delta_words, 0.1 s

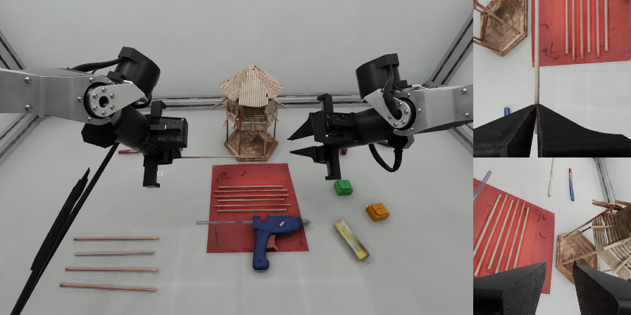R 121 345 366, -64 65 41, -2 -55 84, 29. L -134 356 348, 24 87 43, 1 44 -90, 3. Camera 475, -1 72 69, 100 1 0

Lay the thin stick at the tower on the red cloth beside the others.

R left 5 up 6 away 16 tipaway 6 ccw 1 open 1 L right 58 up 4 away 28 tipaway 10 cw 1 close 3
